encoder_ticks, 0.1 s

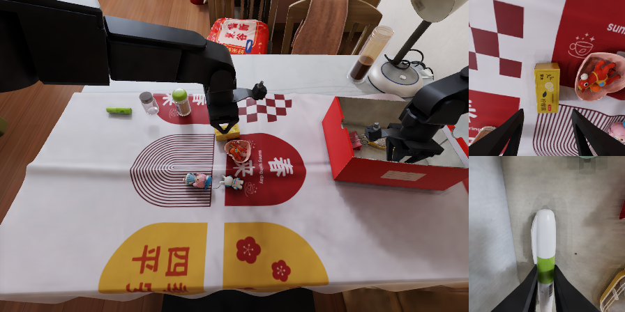R joints -72 55 105 -70 -67 68 57, 455 -377 38, -36 3 -93, 93 -8 -36, 17. L joints 79 -19 -108 80 77 -14 -66, 565 53 66, 0 -1 -100, -98 -20 0, 54. Torso joints 80. Base. Camera 217 23 500, 49 0 -87, 1 -100 1
1229,2671,3243,1246,1288,2820,2702,17,2946,1828,819,2955,2924,1889,1298,54,80,0,0,2048

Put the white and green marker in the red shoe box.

1225,2672,3235,1243,1287,2814,2699,10,2946,1833,818,2949,2924,1889,1299,54,80,0,0,2048
